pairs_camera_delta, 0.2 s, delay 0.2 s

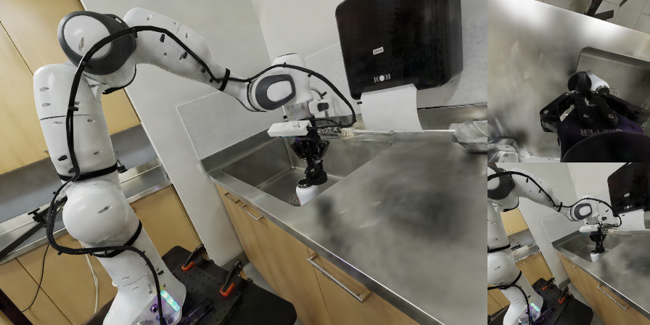R 231 12 696, 32 89 32, -60 -7 80, 18. Camera 641, -34 -90 -29

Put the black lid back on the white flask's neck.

position x=-13 y=-25 z=+122 rotation rx=-0.5 ry=+3.8 rz=+0.1 grip=-18
